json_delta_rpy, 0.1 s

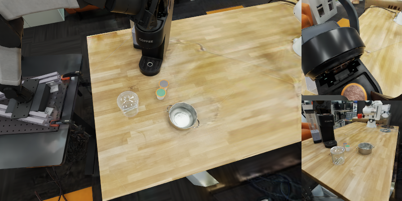R 566 181 286, 65 57 -50, 66 -76 0, 74. Camera 542 -358 664, 3 45 -89, 100 -7 -1

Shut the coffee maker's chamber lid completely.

{"arm": {"position": {"x": -6.8, "y": 1.6, "z": 6.8}, "rotation": {"roll": 0.8, "pitch": -1.3, "yaw": -2.6}}}
